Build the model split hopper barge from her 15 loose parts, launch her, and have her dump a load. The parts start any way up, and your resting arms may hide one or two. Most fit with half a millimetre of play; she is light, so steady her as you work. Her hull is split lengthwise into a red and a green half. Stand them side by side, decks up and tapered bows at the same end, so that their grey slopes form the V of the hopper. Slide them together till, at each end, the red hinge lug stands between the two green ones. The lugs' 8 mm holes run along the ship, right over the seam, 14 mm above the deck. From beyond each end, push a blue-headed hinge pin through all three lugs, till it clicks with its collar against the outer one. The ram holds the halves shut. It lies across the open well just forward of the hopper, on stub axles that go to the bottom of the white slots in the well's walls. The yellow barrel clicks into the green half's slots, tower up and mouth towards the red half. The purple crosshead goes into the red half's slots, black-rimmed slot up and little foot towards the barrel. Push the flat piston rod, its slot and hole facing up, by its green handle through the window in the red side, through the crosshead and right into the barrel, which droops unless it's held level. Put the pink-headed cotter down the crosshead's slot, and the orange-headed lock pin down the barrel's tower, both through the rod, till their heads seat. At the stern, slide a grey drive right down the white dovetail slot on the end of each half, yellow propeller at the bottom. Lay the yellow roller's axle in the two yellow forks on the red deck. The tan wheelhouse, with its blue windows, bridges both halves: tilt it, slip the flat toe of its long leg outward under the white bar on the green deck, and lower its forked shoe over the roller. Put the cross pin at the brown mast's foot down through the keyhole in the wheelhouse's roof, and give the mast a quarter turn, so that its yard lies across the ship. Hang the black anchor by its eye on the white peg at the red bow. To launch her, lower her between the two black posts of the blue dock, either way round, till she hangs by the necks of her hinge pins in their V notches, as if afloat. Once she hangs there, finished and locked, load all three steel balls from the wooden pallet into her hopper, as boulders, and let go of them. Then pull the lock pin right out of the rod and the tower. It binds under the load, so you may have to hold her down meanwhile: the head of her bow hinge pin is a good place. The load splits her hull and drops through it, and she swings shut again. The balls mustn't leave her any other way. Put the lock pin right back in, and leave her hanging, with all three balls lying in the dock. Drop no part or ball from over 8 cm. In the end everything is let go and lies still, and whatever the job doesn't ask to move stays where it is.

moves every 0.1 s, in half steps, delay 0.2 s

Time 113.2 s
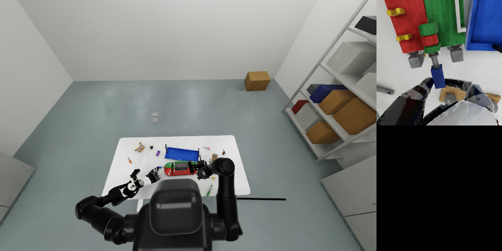C550 R529762369501600498510502599015e543654321 L446762363557482580510598515015e374705284

R492498502 L508500496
R492500502 L508500496
R492500502 L508500496
R492500500 L508500496
R492500500 L508500496
R492500500 L508500496
R492500500 L508500496
R492500500 L508500496
R492500500 L508500496
R492500500 L508500496
R492500500 L508500496
R492500500500498502527 L508500496498502498525
R492500500500498502527 L508500496498502498525
R492500500500498502517 L508500496500502498516
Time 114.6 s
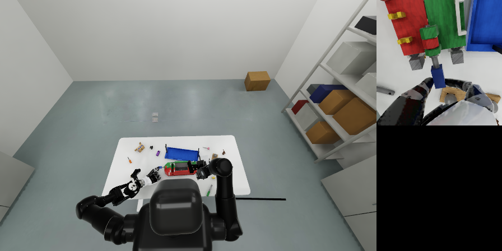C550 R529762369502600498510502599015e541653320 L446762364557482580510598515015e375706284

R506500500500502500505 L500498500500500500505
R506500500
R506500500
hold
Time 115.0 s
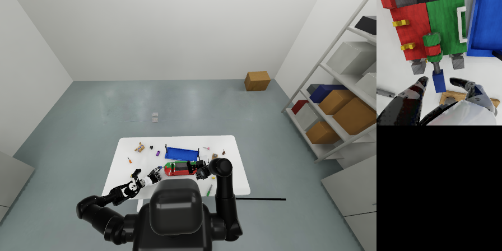C550 R527762369500600498509502600031e541653320 L448762363558482580511598514029e375706285

R502490500 L491502491
R500480500 L483506479
R512460505502498500500 L466510468503510510500
R522446507502496500500 L452510465507522520500
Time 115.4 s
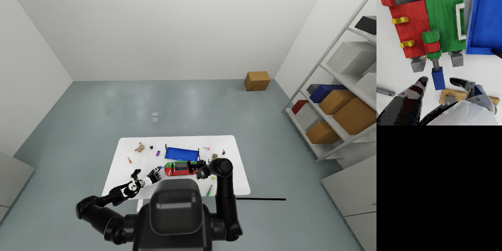C550 R528761369501600498509502600031e541652319 L447762362558481579511598515030e374705284

R559442520506490500500e538454466 L441504478514536535500
R584446529510482503500e558462467 L440498490519546545500
R600452530512478505500 L444492501523550549500
R604458532514476507500 L450492501521552549500
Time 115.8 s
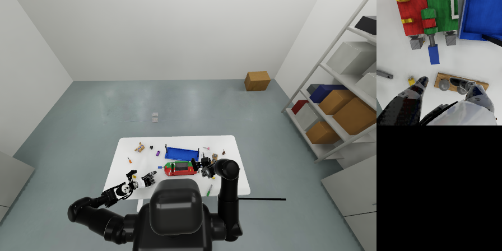C550 R537752371502600501502499600031e547646315 L439763356576488564498598521030e371698281

R608460531516474507500 L454490503521550547500
R608460535516474507500 L458488505523550547500
R608460535516476507500e613520461 L460490506521552547500
R612464533514478505500e615534459 L461488508521552547500
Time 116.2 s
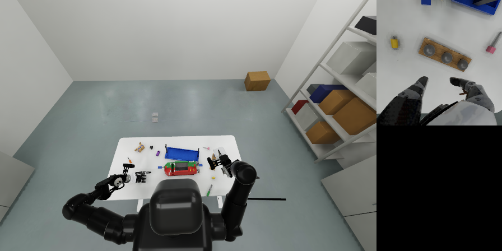C550 R558744377499599510482490598031e564643309 L430762355595512530476588541030e370690283

R607470527510486505500 L463488508523552547500
R593476522508490504500 L468488504521552545500
R565486514506494502500 L468488504521552545500
R546492509504498500500 L468490504521552547500
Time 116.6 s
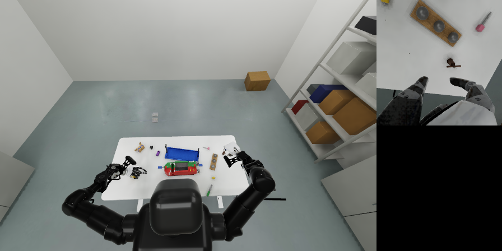C550 R576737383494598517467482593031e581647303 L424761355592539500469572562030e371685286

R518498503e523514489 L472490502521552545500
R508500502e519510489 L474490500521554545500e507470512
R508504496 L472490500521554545500e507470510
R504504498 L472486502521554545500
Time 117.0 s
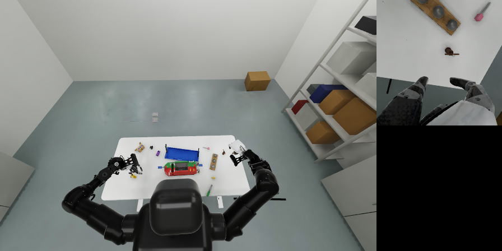C550 R585734386493598520463479591031e587651301 L416760354564573475477549584030e372681288

L470486502521554545500
L466492498519552545500
L462492496519552545500
L460494494519552545500
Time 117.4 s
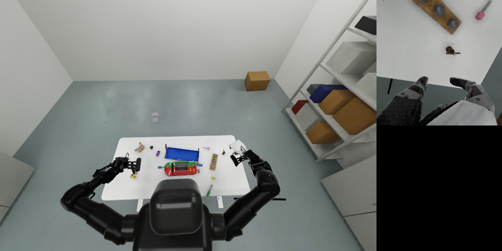C550 R585735386493598520464479591031e588652300 L410759354528591469496533594030e373677289

Re510506493 L458500493518546539500
Re513506491 L458506491514538533500
R506500498 L472520492507520518500
L488530493500506504500
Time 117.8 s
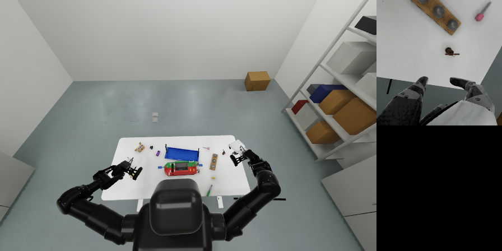C550 R585735386493598520464479591031e588652300 L401758353483597482525521594030e372675286

L496522494
L498510496
hold
hold
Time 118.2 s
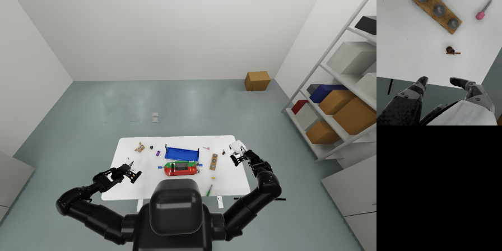C550 R585735386493598520464479591031e589652299 L398762352478596485530521593030e371675285

hold
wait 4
L498512500
L498522498
L496534496
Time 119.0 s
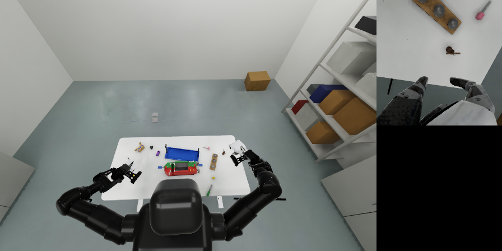C550 R585735386493598520464479591031e589652299 L398762352478596485530521593030e371675286

L496540496
L496534496
L496524496
L498510500
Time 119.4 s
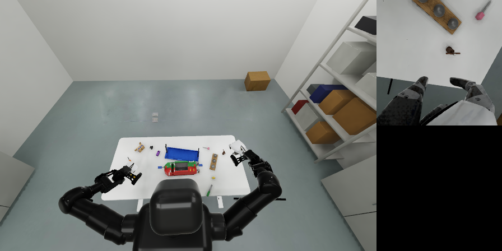C550 R585735386493598520464479591031e589652299 L397769352478596485530521593030e372677287

hold
L500500500502500500468
L498500500502500500468
L498500500500500500489
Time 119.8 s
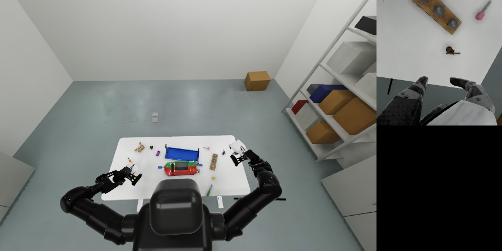C550 R585735386493598520464479591031e589652299 L397771351478596485530521593023e372679288

L498498500500500500489
L498498500500500500489
hold
hold
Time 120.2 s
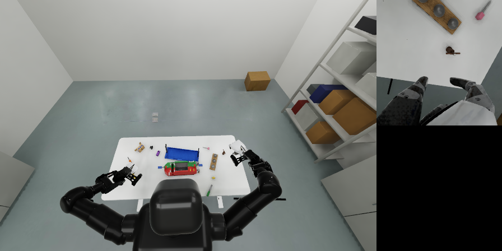C550 R585735386493598520464479591031e589652299 L397771351478596485530521593016e372679288

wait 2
L500488500
L502476500
L512450505500504500490
L523432509500510500490
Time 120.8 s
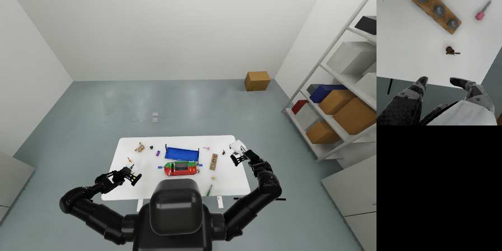C550 R585735386493598520464479591031e589652299 L397770351478596485530522593016e372678287

L545408519500524498490
L563396522498534498490
L586406533500542498490
L604424536498548498490
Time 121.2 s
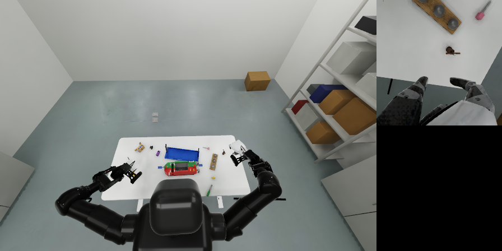C550 R585735386493598520464479591031e589652299 L403756352476596484541524588016e372673286

L620452537496554498490
L628468540496556498490
L634486536494556500490
L634496536494556500490
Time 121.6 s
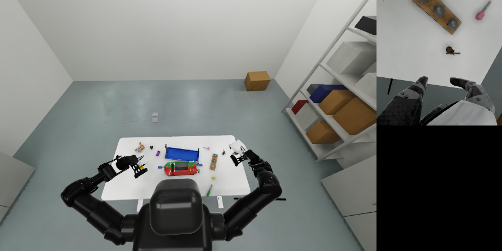C550 R585735386493598520464479591031e589652299 L423743358473596490569526568016e378669295

L634504534494552500490
L632506532494548500490
L619512527496540498490
L603516524496530500490
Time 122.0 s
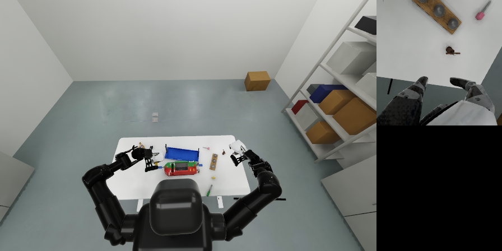C550 R585735386493598520464479591031e589652299 L448743364472596496589528537016e393669311

L571516516498518500490e572500532
L554512509500512500490e555494519
L524502507
L512498503
